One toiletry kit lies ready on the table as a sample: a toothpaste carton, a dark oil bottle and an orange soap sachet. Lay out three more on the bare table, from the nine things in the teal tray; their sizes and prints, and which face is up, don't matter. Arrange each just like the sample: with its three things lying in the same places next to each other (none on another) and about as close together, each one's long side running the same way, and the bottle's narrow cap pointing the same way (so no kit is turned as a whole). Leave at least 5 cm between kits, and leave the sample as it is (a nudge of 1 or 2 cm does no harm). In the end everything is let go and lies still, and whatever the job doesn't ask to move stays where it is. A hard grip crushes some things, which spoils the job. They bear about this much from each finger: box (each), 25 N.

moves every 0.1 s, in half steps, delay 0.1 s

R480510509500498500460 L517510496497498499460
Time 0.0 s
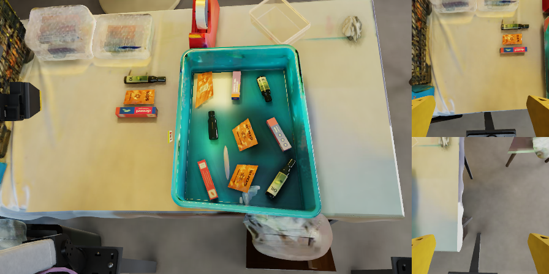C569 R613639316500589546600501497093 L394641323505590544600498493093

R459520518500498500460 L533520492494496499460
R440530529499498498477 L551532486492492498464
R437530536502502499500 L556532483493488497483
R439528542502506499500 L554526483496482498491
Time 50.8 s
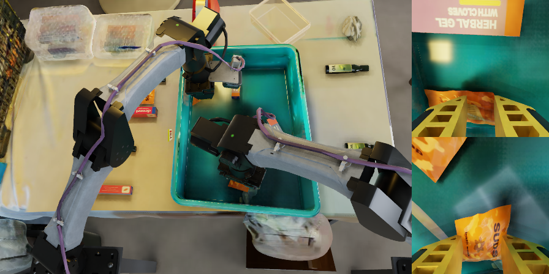C569 R498713302501600498591499458034 L477712360512599503496504400023

R500472500 L499466503
R500444500 L500444500502500499500
R497418502 L499422496505498497500
R493400507503502505500 L499404488505498494500
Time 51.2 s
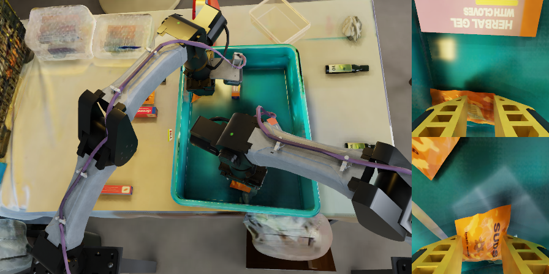C569 R499709301503600497591496458034 L477711363510599506497507400022

R507402514505506504500 L501392487509490492500
R524408520504512502500 L505370489515482490500
R542418532503522501500 L507360493518470488500
R551416545505528504500 L509354492521464488500
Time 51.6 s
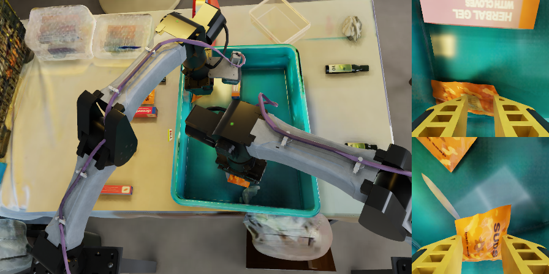C569 R500699301504600496590495457034 L475708363508599508502508400022

R558412560507534507500 L508362490519460489500
R557404562508538509500 L509378484518458490500
R555394562512538514500 L512386482518458490500
R551388560515538514500 L515380483521456488500
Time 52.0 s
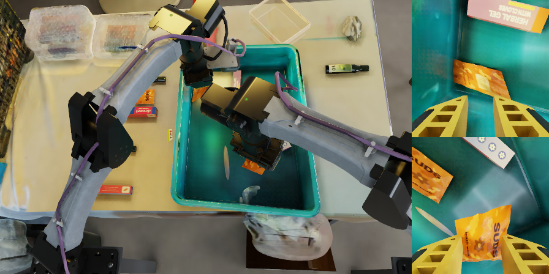C569 R510695310507599493581490443034 L474701364504599516520515403022

R558400560515538514500 L513374487524456486500
R562414562515540514500 L509372489523456484500
R566428564513542513500 L507378493525456483500
R569440562512542511500 L505388494523456484500
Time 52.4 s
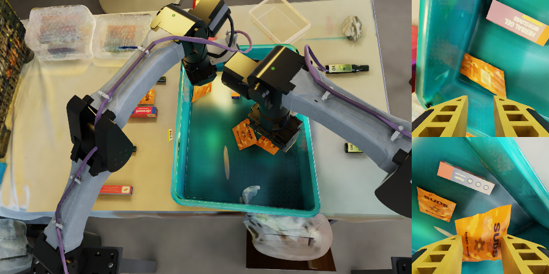C569 R519688319505600493570492429034 L475696364500597523538522410022

R568448560511542509500 L506392498525458483500
R567452558513542508500 L507394500526458482500
R565450560514542510500 L508398504528458481500
R568450560514542510500 L508402509529458482500
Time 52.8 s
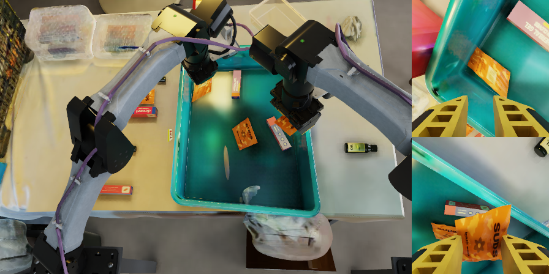C569 R530688328504600492554491416034 L473694365495596528554527420022

R567448563516542509500 L508410509529458482500
R567448563516542509500 L511418509529458482500
R566448564517542508500 L512430506526456482500
R564450565518540509500 L516440506526456482500
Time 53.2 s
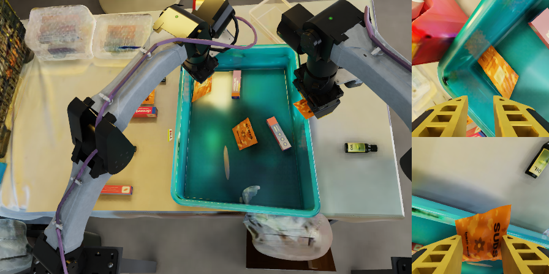C569 R541687336503600492536492407034 L472693367488593534568532434022

R561466565516540506500 L518452505526456482500
R562484562512540504500 L519464504526458485500
R556504561512538504500 L519476504524458486500
R554530557508536502500 L517488500523458487500
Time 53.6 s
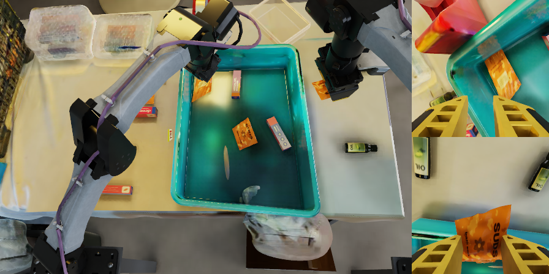C569 R551685344500600495518495402034 L472692367483591539579536451022

R552546559508534502500 L516500501521458488500
R549556564508532502500 L514506500520458491500
R539564560511528502500 L514508500522458490500
R530566554514524503500 L517504500524458489500
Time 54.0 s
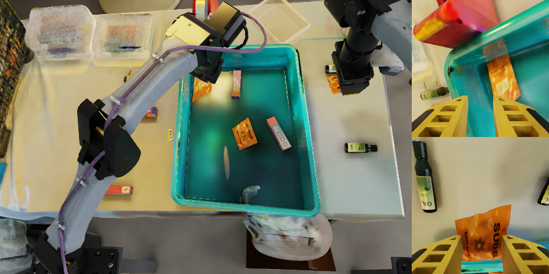C569 R560694349501600492504492400034 L471698367475588540587539468022

R517548542514518503500 L517486500523468487500
R506540540517512503500 L517484503521472488500
R500536539518508505500 L517486503521474488500
R503538532515508504500 L516488501520476491500
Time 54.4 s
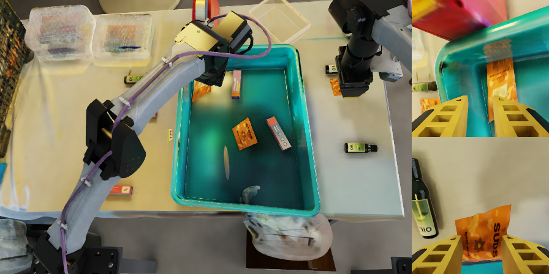C569 R562703351501600492499492400034 L471700367470586541590539483022

R503532532515508504500 L520486501518480490500
R501516533517506503500 L519482499516486491500
R503512532515506504500 L519484499516486491500
R503510529514506503500 L516482501516486491500
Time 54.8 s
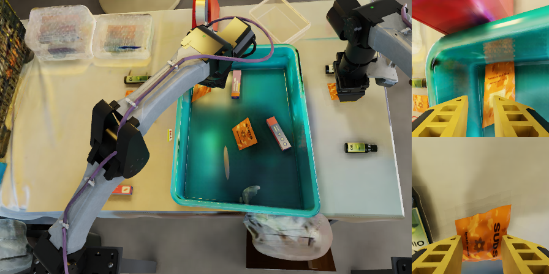C569 R561707351501600493499493400034 L471703367468585543591540491022

R504512527512506504500 L516488501516484491500
R505514525511506502500 L516494499514484493500
R505516525511506502500 L517498496513484494500
R505516525511506502500 L516494499514486493500
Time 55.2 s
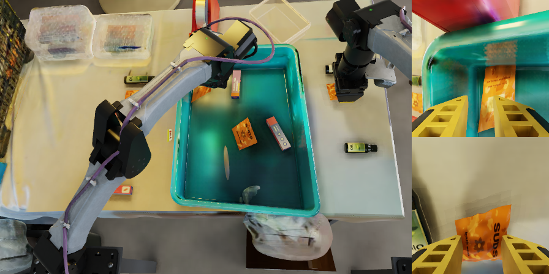C569 R561709352500600494499494400034 L471706367465583543592540497022

R506512523511506502500 L517478500513490491500
R506508523511506502500 L518466502513492491500
R506502523511506502500 L517466500512494492500
R505500525511506502500 L517464500512496492500
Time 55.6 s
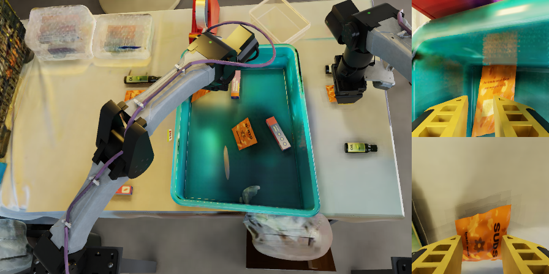C569 R561711352500600494499494400034 L471708368464583543592540501022

R506498523511506502500 L517464500512496492500
R506498523511506502500 L517464500512498492500
R506498520508506502500 L516464499509498492500
R504494517508504502500 L513466501507498493500
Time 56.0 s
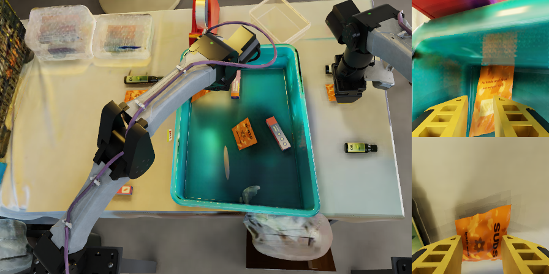C569 R562712353500600496497496400034 L472708367464582544592539502022

R501492512506502501500 L507468503505498494500
R499492506 L503468505505500494500
R499492503 L501474504
R500492500 L499478503
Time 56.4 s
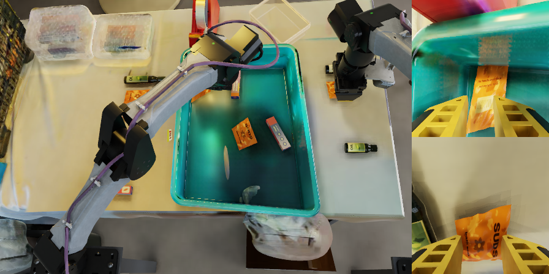C569 R562712354499600498496498400034 L473706367465582545593537504022

R500492500 L498486501
R500492500 L497496499
R500492500 L497504499
R501492502 L497506499
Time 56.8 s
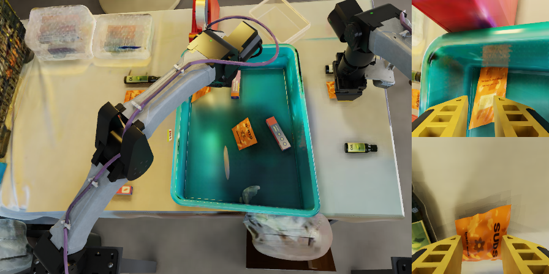C569 R562712354499600498496498400034 L473703367466582546593536504022

R500492500 L497506499
R500492500 L499506498
R500494500 L500504500
R500492500 L504498502
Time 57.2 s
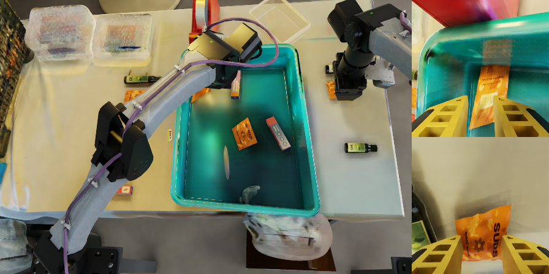C569 R562712354499600498496498400034 L473704367465582545593537504022

R500494500 L504496502
R500494500 L504496502
R500494500 L504496502
R500494500 L504498502
R500494500 L502498503
R500494500 L502498503
R500494500 L504498502
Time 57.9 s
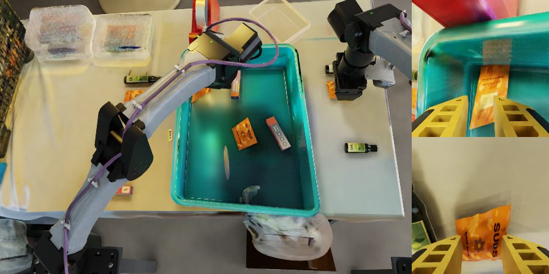C569 R562712354499600498496498400034 L473704367466582546593537503022

R500494500
R500494500 L499504498
R500494500 L498510497
L498510497
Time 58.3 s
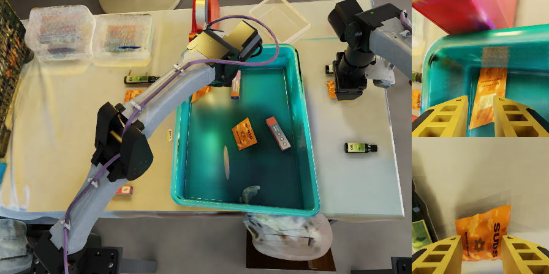C569 R562711355499600498496498400034 L474703368467582547593536504022

L498510497
L498508497
L498508497
L487512502504498509495
L478514508510496518495
L470520513513496523495
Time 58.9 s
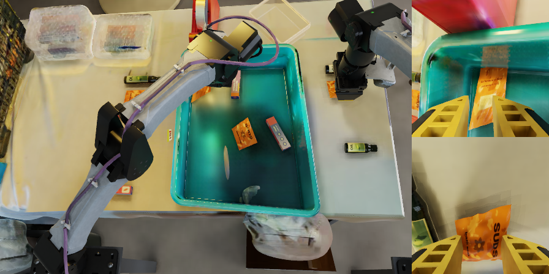C569 R562711354499600498496498400034 L473704367464581546592538504018

L468516520516496520495
L473518516514496517495
L483514514511498512495
L493500515512498504495
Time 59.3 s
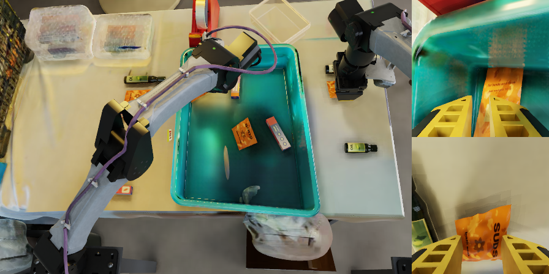C569 R562711354499600498496498400034 L470709368458577548589545506012

L494506512509500503495
L491510508506500505500
L494502509508500504500
L493504507507498503500
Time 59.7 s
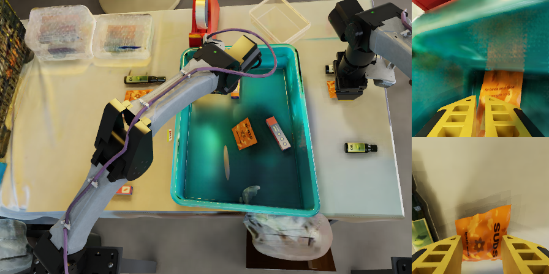C569 R562711354499600498496498400034 L470711369458576550589545506005

L492508506505498504500
L493508505
L492508503
L492508503
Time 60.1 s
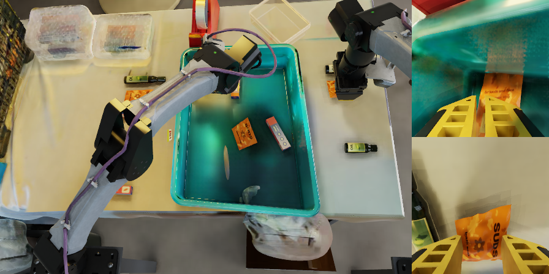C569 R562711354499600498496498400034 L470711369458575551589546507004

L492508503
L492508503
L492508503
L494508502
L494508499
L494508499
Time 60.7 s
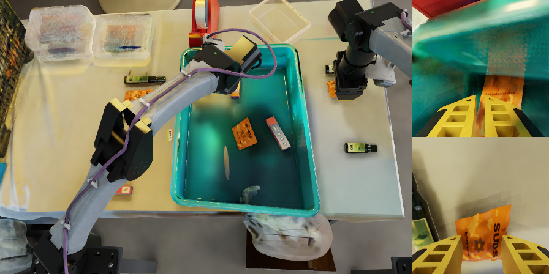C569 R562711354499600498496498400034 L469711370457573552588546508004

L496508498
L496508498
L496508498
L495506496497500499495
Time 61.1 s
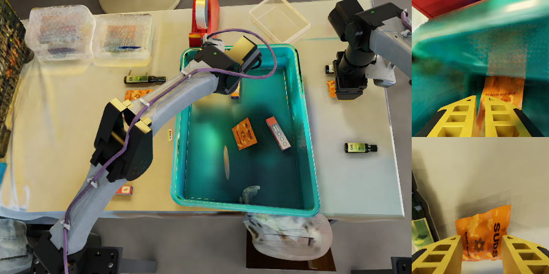C569 R562711354499600498496498400034 L469711370457573553588546508004

L493506497497500499495
L493506497
L495504496
L493504497
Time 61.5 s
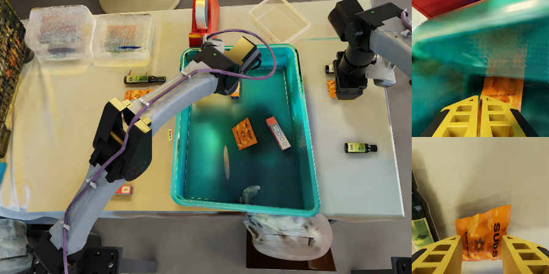C569 R562711354499600498496498400034 L469711370457573553589545509000

L493504497496500501506
L495504496
L495504496
L496504498
L495504496
L496504498
L496504498
L502502499496500501508
L508502497
L515502497
L522502497
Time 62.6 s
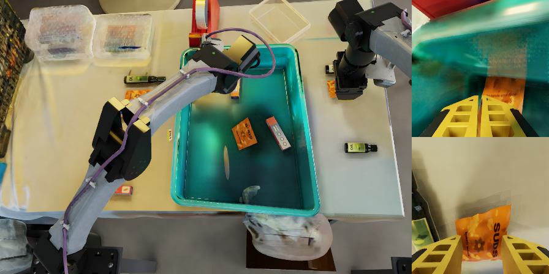C569 R562711354499600498496498400034 L469710370458574552589544509000

L529506492499502498500
L531508486498504494500
L536506485498504489500
L541504486500504486500
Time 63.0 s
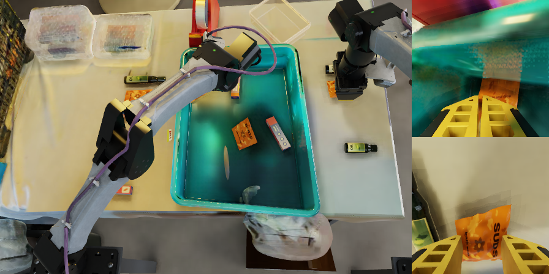C569 R562711354499600498496498400034 L470711371459576551590544508000

L547504484499506481500
L552504484498506480500
L555502481499506477500
L555502481497506478500
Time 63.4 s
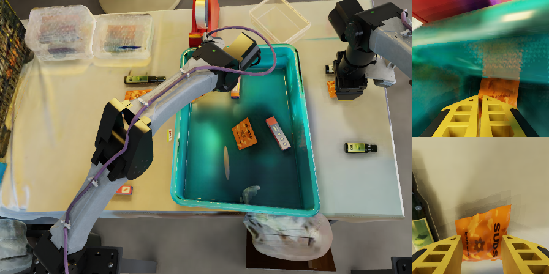C569 R562711354499600498496498400034 L470711370460576551590542508000

L560502481497508475500
L564504480496508473500
L568504480498508472500
L565504482497508475500
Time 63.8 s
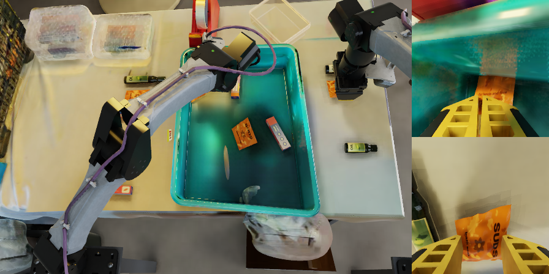C569 R562711354499600498496498400034 L472711370463578550592539507000

L561504482499508477500
L559504484498508480500
L558502482499508481500
L556502483499508481500
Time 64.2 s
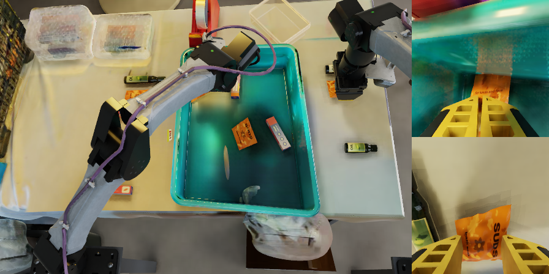C569 R562711354499600498496498400034 L472711370465579550593537506000

L556502483499508481500
L552502484499506484500
L538504488499504488500
L521504495500502493500
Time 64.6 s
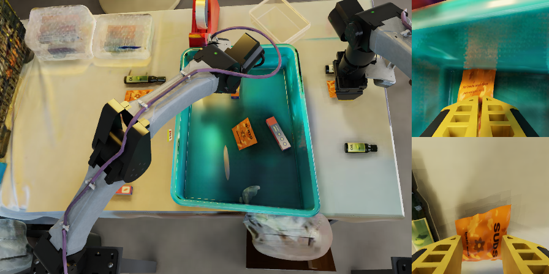C569 R562711354499600498496498400034 L479711367473582550595530502000

L504502502
L486496512505494504500
L482496512506494505500
L485494513506494505500
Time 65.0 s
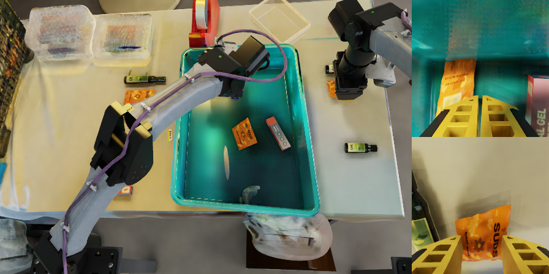C569 R562711354499600498496498400034 L482712366476584549596527500000

L486494512505496507500
L487494509505498507500
L488494511505498507500
L488498508503498505500
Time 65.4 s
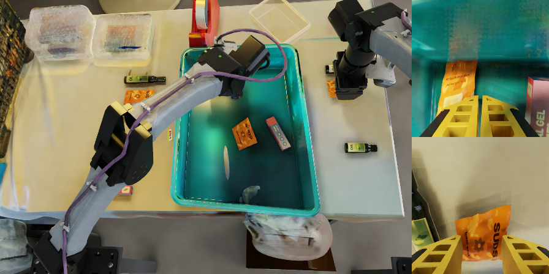C569 R562711354499600498496498400034 L482712366476583550596527501000

L490500507
L492502503
L494502502
L497504499
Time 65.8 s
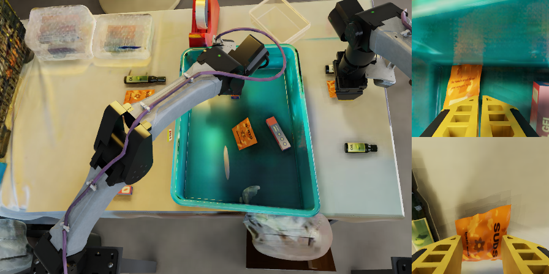C569 R562711354499600498496498400034 L480711367474582551596528503000

L499504498
L501504497
L501504497
L501504497
R500494500500500500515 L501504497498500501490
R500486500500500500515 L501504497
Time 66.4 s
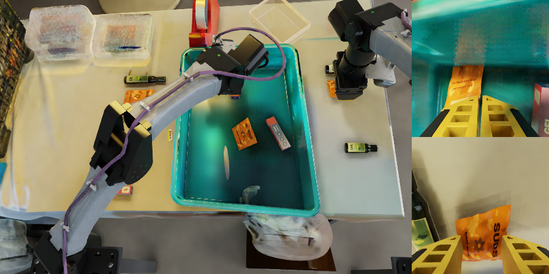C569 R562711354499600498496498400039 L480711367474582551596528503000

R500456500500500500509 L501486497
R501430497 L502464499
R494414492501492497500 L503444501
R492412481499484498500 L499436498
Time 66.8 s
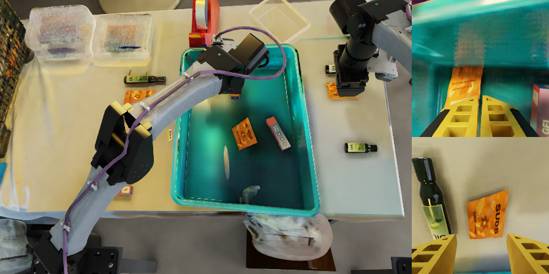C569 R561702357498600501496501400048 L481708368475582552596527503000

R487426470498470494492 L495440493
R475434464500456493492 L489448488498502504500
R466440461504446492495 L488454486498502504500
R462442466507442493500 L487450485499504503500
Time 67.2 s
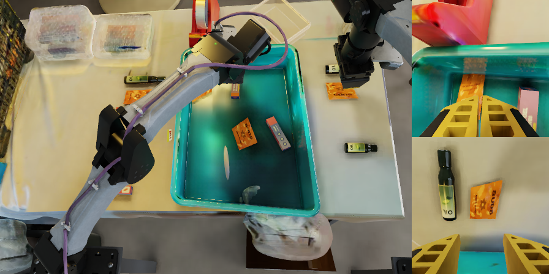C569 R558693354500600501513501401041 L482701369476581553596526504000

R465444471507442493500 L492430488503504501500
R470448474507444493500 L494412492508504497500
R470454477509444492500 L495394493510504493540
R470456477509442492500 L498380497513506491540
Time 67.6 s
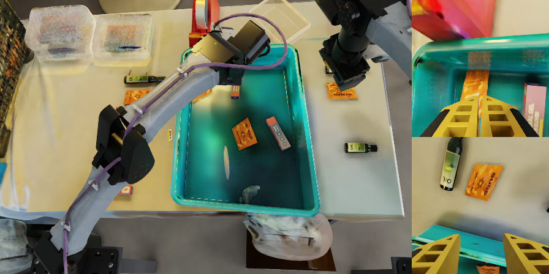C569 R552687350502600505539504408041 L481700368475582552596528503014

R467460477510442490500 L494370499513506484535
R465466478510442490500 L488366501511504480512
R466472479510442490500 L477382499502502474506
R468480481509442489500 L467410498491500472500
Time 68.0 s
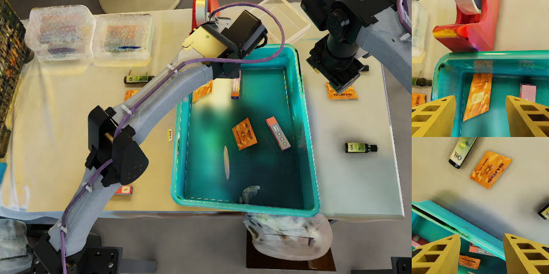C569 R546683347503600509563505423041 L480688369479581555597522504049

R469488480510444486500 L464436493481500472500
R468494481510444486500 L464452486476500473500
R466494482510442486500 L471452483477502470500
R462492490512442489500 L478450481477502467500
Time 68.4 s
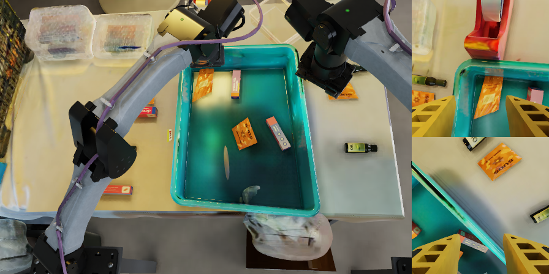C569 R541682342507599512582501443041 L472688371484588545599514508049

R463492492512444489500 L479444480479502463500
R461492493514444488500 L478438481481502462500
R461492493514444488500 L478438481481502462500
R460494491514442488500 L476448480479502463500
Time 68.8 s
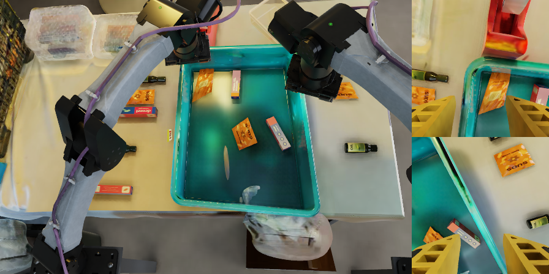C569 R535682339509598516595496468041 L466687372494593535599502511049

R460494491514444488500 L484472477478504471500
R461494493513444487500 L492490474477504477500
R459494494513444487500 L504504471480506485500
R459496494513444487500 L512518472480508489500
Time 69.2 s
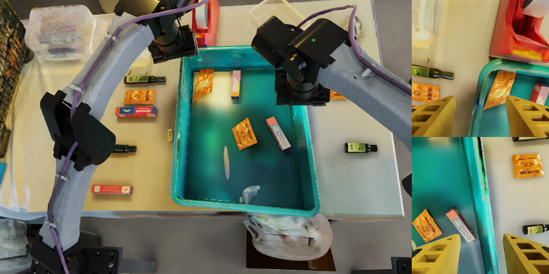C569 R529682335512597520599489495041 L461688372501596526599495515049

R457502493511444485500 L514532478483508492500
R457508493511444485500 L512548479481508496500
R461532496510450486500 L509558482482508498500
R466558497510456486500 L509560482482506498500
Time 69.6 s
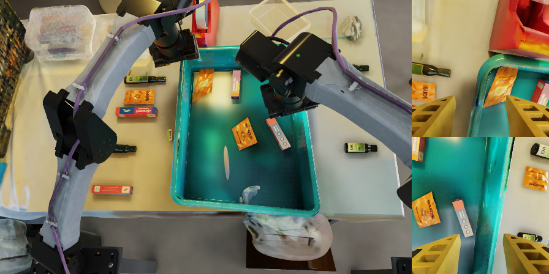C569 R524683332513596526596482521041 L462694370501598521599496514049

R475572503509468492500 L509554484484506499500
R475564510511478498500 L511548488488506496500
R475548517512484504500 L510542490489506495500
R475526520515490507500 L512528492493506493500
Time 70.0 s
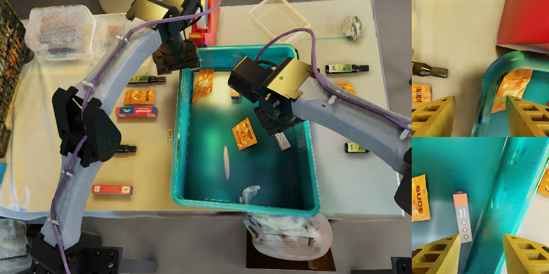C569 R523695330516595526591476534041 L461701368498599515599500514049

R477526516512492506500 L515522497497506492500
R479524512511494505500 L515522497499506491500
R482526510509494503500 L515518497499506491500
R483526507509494503500 L516508501500506490500
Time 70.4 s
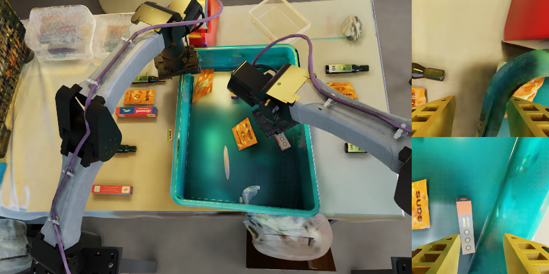C569 R522698331515595528590476536041 L460707367497599512599502514049

R485528506507494503500 L518496505504506488500
R485526506507494503500 L517496503502506489500
R486526507507494503500 L514498500500504490500
R487530506506494501500 L516492501502504489500
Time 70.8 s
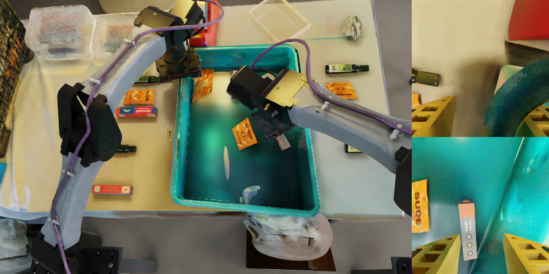C569 R521700331514595529590476537041 L461708368497599513599501514049

R489526505506496501500 L517492500502504489500
R488522504506496501500 L516492499500504490500
R488520504506498501500 L514486500502504489500
R489518502 L514484500502504489500
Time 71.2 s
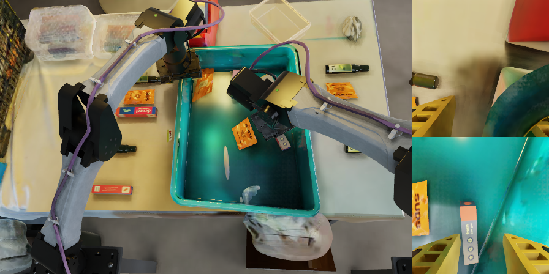C569 R521701331513595530589476538041 L461709368497599513599501514049

R491518504 L516484499502504489500
R492518503 L516480499502504489500
R492516503 L513476501503504491500
R494512502 L511474502503504493500
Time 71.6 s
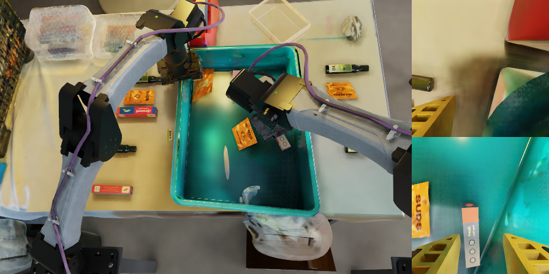C569 R520703331513594531589475538041 L462711368499599512599499514049

R497508502 L507472503504504495500
R501508502 L505474504504502495500
R503508501 L503476505
R503506501 L502482503
